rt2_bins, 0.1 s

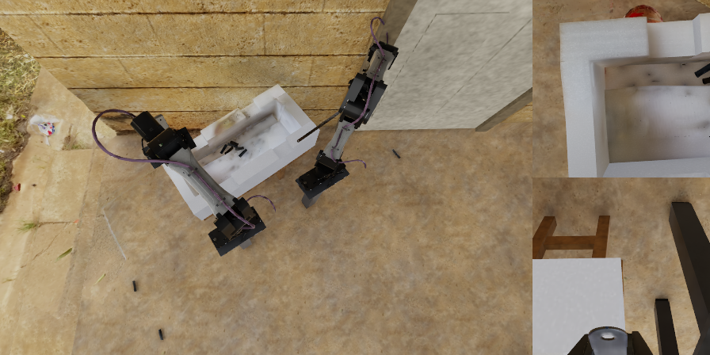R 157 -449 598, 1 24 -97, -100 -3 -2, 11. L 276 251 759, 47 -1 -88, -2 -100 1, 90. Camera -211 201 1585, 27 -17 -95, -54 -84 0

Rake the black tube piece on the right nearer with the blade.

0 126 120 126 125 128 128 255 128 128 128 128 128 128 0
